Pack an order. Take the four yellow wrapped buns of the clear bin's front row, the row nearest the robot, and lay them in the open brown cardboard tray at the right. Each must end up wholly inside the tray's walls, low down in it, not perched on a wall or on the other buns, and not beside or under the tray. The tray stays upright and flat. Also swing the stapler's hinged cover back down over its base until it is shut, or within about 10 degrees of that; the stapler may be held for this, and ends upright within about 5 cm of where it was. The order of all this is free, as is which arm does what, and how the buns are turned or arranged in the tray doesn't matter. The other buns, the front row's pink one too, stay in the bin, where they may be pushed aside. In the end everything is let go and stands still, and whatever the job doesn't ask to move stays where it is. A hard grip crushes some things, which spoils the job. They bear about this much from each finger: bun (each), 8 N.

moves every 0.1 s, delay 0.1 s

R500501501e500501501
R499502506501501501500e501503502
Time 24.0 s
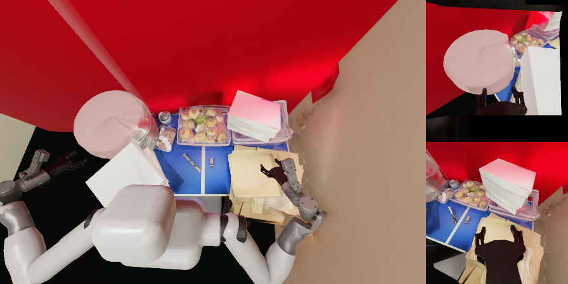C572 R566697286473560576593497535072e551689171 L324702295541561568586500448072e342666184

R498505512502501502500e501505505
R496508518503501504500e502508508
R494510524504502505500e503511511
R492512529504503505500e503513514
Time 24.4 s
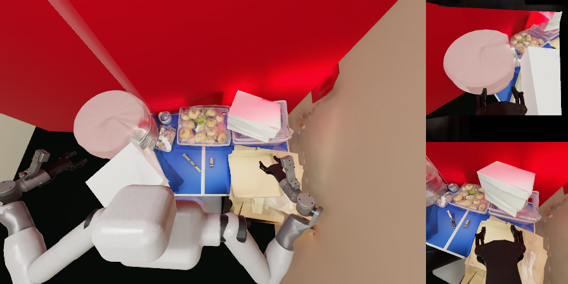C572 R566699291473556578594499533072e551691173 L324702295541561568586500448072e342666184

R489514533503503506500e504514516
R486517536503502507500e505515519
R482519539503502507500e505515521
R478521541502503507500e504516523
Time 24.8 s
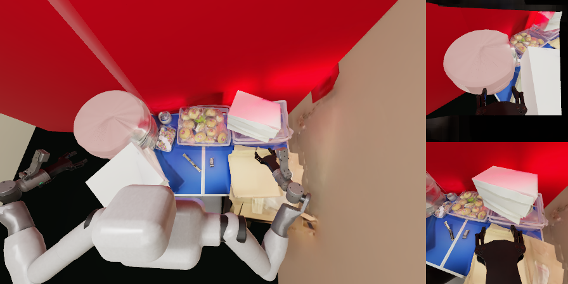C572 R562706305473550582596506528072e553697179 L324702295541561568586500448072e342666184

R473523541501503507500e504516525
R468525541500502506500e504515527
R464526539498502505500e505514529
R460527537497502503500e505512530
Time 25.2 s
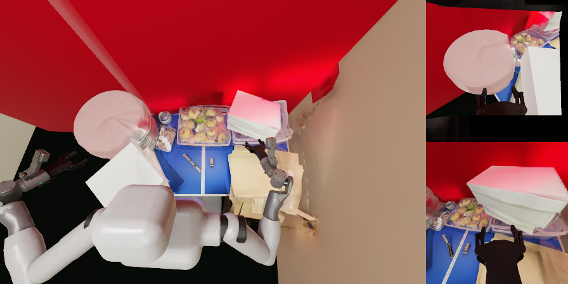C572 R551716322474547584597514522072e554703189 L324702295541561568586500448072e342666184

R457529534496501502500e505511531
R455530529495500500500e505509532
R455530525494500498500e505507532
R456530519493499496500e505506532
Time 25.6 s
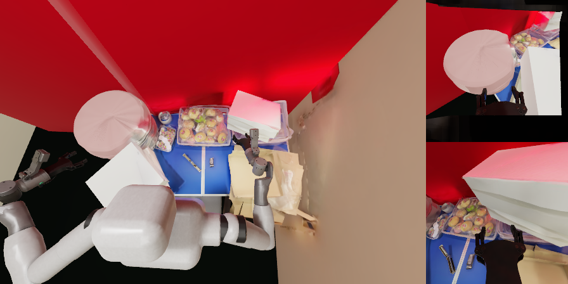C572 R535728335476552582597516518072e556707202 L324702295541561568586500448072e342666184

R458530514493499494500e505504531
R462529510494499492500e504502530
R466528505494498491500e504500529
R471526501494498489500e504499528
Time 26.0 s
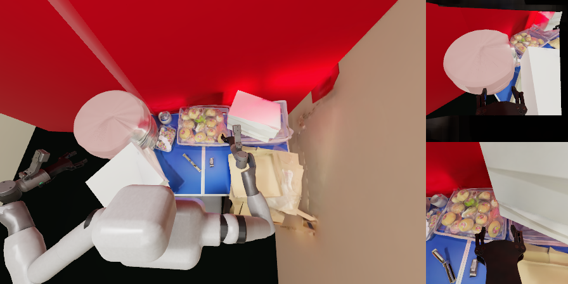C572 R520741340482562576598508516072e558708214 L324702295541561568586500448072e342666184

R477525499495498488500e504498526
R482522497495498488500e504497524
R488520495496499488500e504496522
R492516495497499488500e503496519
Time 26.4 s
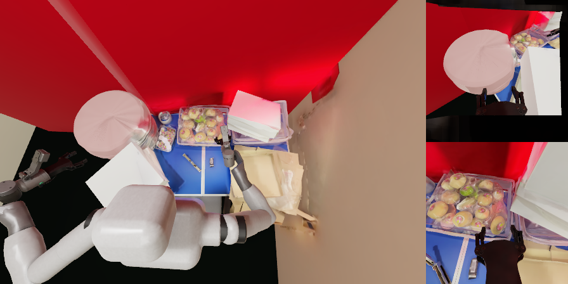C572 R512751339493570571598493517072e559708224 L324702295541561568586500448072e342666184

R495514495497499488500e503496517
R498511496498498490500e503496514
R500508496499498492500e503496510
R502506497499500493500e502497507
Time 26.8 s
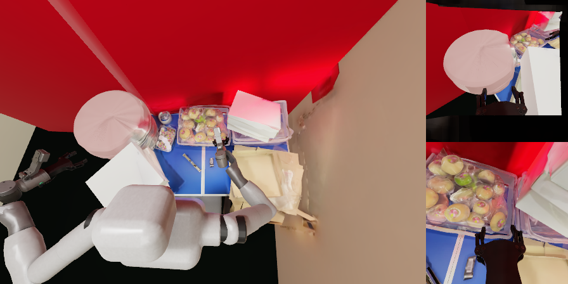C572 R510757337503573569596479519072e560706230 L324702295541561568586500448072e342666184

R501503498500500496500e501498505
Re501499502
hold
hold
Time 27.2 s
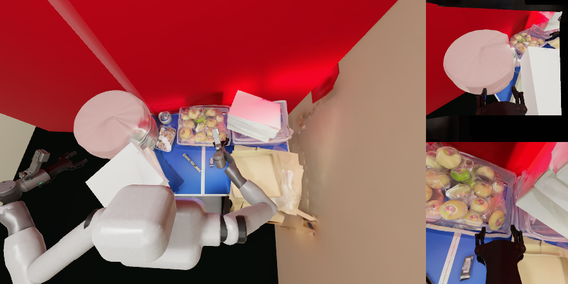C572 R510758336506573568595474519072e560706232 L324702295541561568586500448072e342666184

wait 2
R500505504498502501485
R500510507497504502485
R500512509497505503490
R501512508497505503500
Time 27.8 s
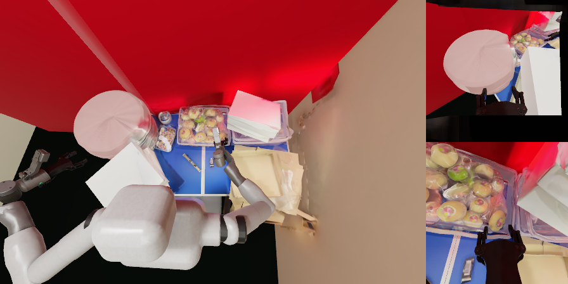C572 R510761338507575566596476517059e558707233 L324702295541561568586500448072e342666184

R501512508497506503500
R500508506498504502500
R500508507498504503500e495501508
R501511508497505503500e494502509
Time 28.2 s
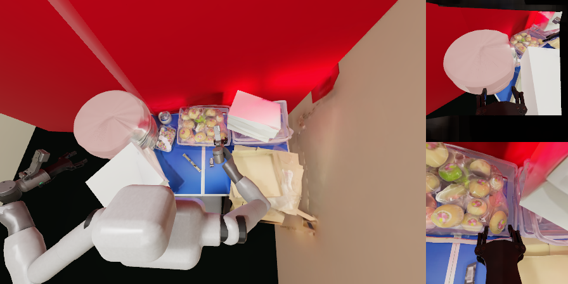C572 R511765340508577563597480511058e554710235 L324702295541561568586500448072e342666184

R501512508497505502500
R499513507497505503500
R499513508497505503500
R500508507498504503500
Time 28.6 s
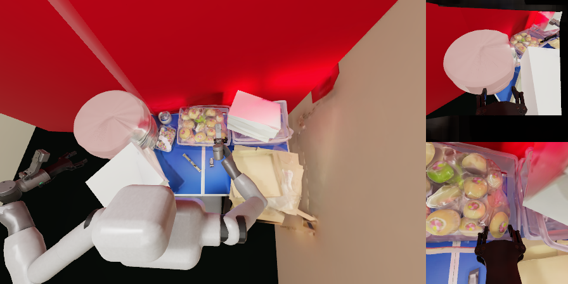C572 R511771343510581558599485504058e551711239 L324702295541561568586500448072e342666184

R500508506
R501512505
R500515504
R499512503
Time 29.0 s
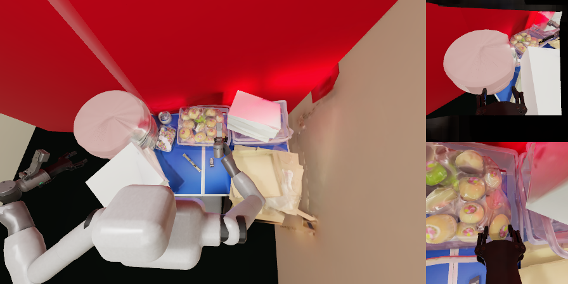C572 R511774346510581558599486502058e549711240 L324702295541561568586500448072e342666184

R498506501500500500483
R498502500500500500483
R498501499500500500489
R498501499
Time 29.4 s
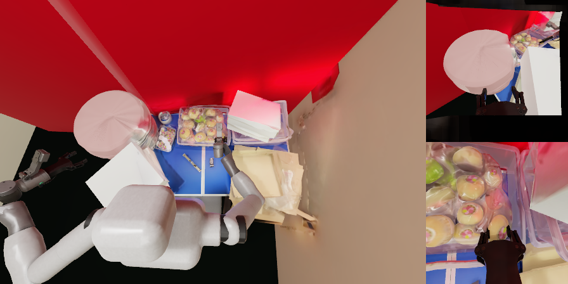C572 R512776346510581558599486502043e548712241 L324702295541561568586500448072e342666184

R498501499
R498501499
hold
R499490499
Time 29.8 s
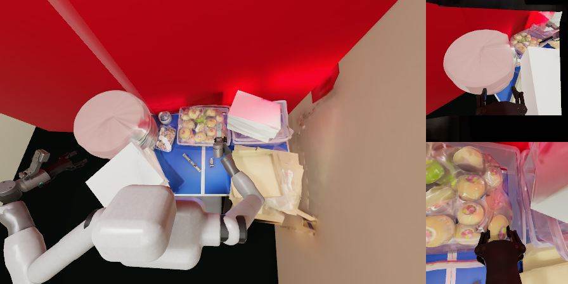C572 R511776346510581558599486502042e548712241 L324702295541561568586500448072e342666184

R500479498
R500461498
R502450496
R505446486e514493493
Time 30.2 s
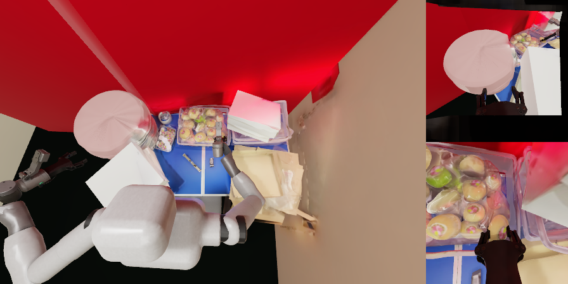C572 R510763344510581557599486503043e550711239 L324702295541561568586500448072e342666184

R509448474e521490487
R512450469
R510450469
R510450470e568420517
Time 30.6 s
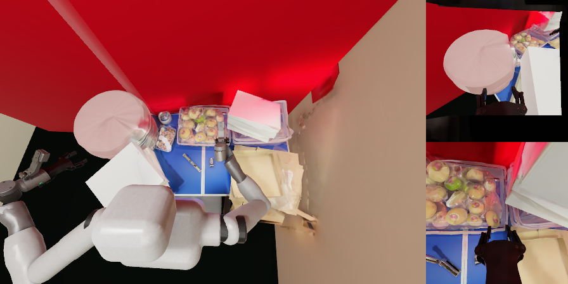C572 R513745333509582557599487502041e557705236 L324702295541561568586500448072e342666184

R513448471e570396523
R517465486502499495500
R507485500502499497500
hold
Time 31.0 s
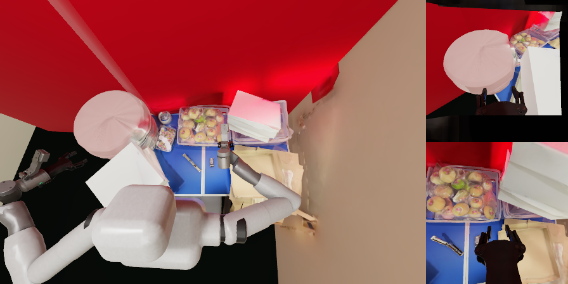C572 R516730324510581558599486503041e576680241 L324702295541561568586500448072e342666184

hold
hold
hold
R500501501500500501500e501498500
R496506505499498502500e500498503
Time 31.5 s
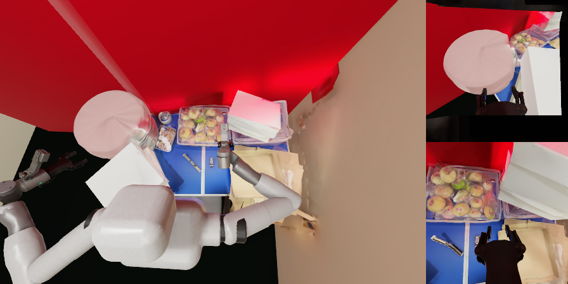C572 R516730324510581558599486503041e576679242 L324702295541561568586500448072e342666184

R491513510499496503500e498499507
R486519514498494503500e497499511
R483525516497492504500e495497515
R483528518497491504500e495495517
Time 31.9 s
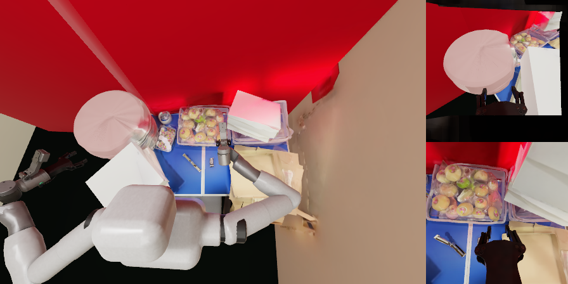C572 R510738329500583556599492512041e575678245 L324702295541561568586500448072e342666184

R485531518496490503500e494494518
R488532517496489503500e494493520
R493531515496490502500e494491519
R499530513495490500500e494490519
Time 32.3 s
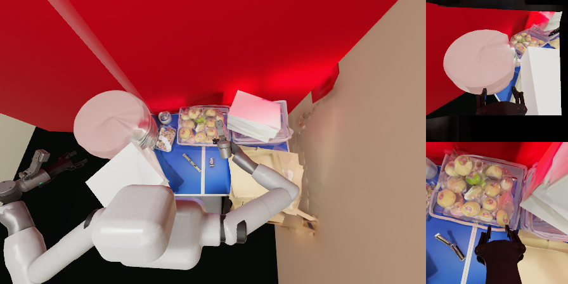C572 R505749335488585551597498525041e574676251 L324702295541561568586500448072e342666184

R503528511495490499500e493489519
R508525510495491498500e494488517
R511521508495492498500e495489515
R512515507496494498500e496490511
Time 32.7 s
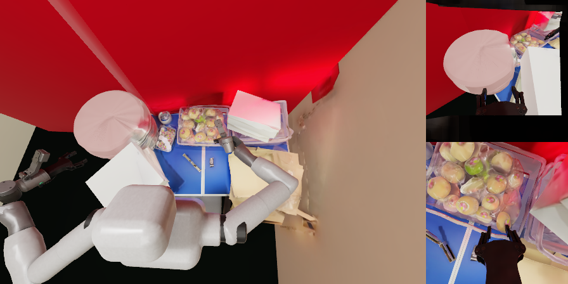C572 R506761339482589542592500538041e571672258 L324702295541561568586500448072e342666184

R511510505497496498500e497492508
R507506502499497499500e498495505
R503502501e499497502
hold
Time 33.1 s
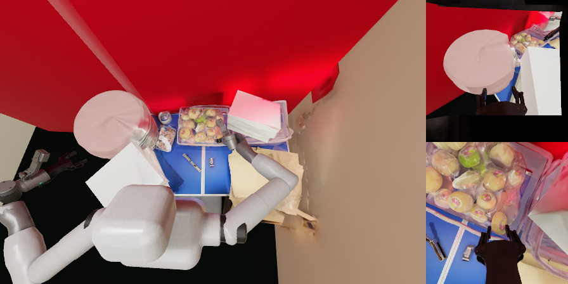C572 R510765340481590538590500543041e570669261 L324702295541561568586500448072e342666184

hold
hold
hold
R500500500500500500516
R500500500500500500516
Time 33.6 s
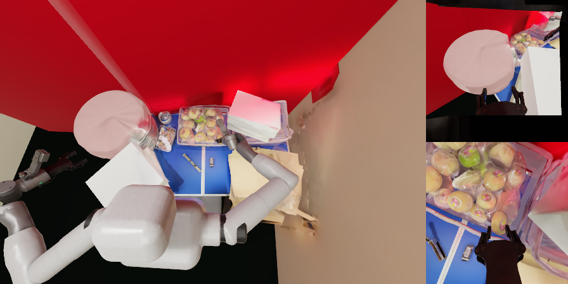C572 R510765341481590538590500543044e570669261 L324702295541561568586500448072e342666184

R500500500500500500510
hold
hold
hold
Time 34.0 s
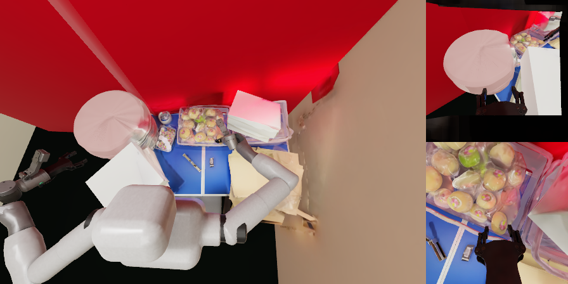C572 R510765341481590538590500543056e570669261 L324702295541561568586500448072e342666184

hold
R499505501
R499510502
R498513500
R499512499
R498510499
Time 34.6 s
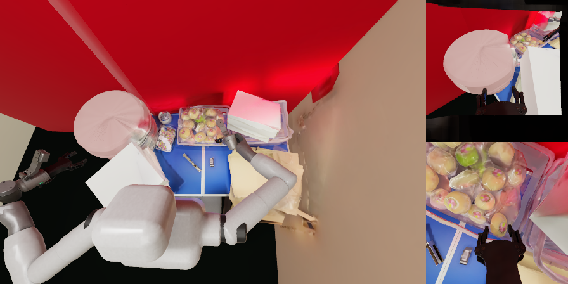C572 R510768342482590539590500543056e569670262 L324702295541561568586500448072e342666184

R498509500
R498509500
R499508500
R499507499
